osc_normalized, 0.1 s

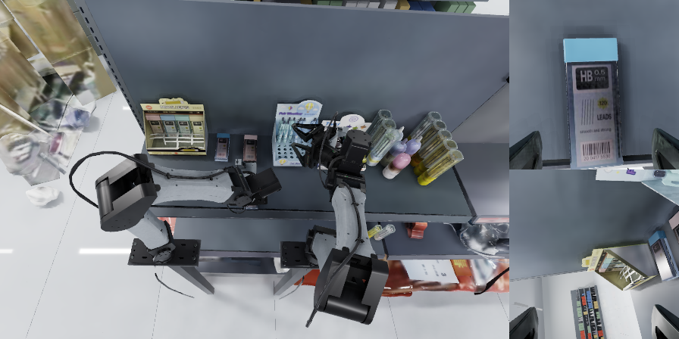R 287 -156 229, 71 68 -19, -16 -11 -98, 74. L 181 -24 57, 45 -8 -89, 2 -99 10, 72. Camera -181 -26 844, 50 -1 -87, 2 -100 3

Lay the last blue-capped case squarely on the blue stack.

[0.000, 0.000, 0.000, 0.000, 0.000, 0.000, -0.54, 0.007, -0.001, -0.054, 0.035, 0.011, 0.007, -0.47]
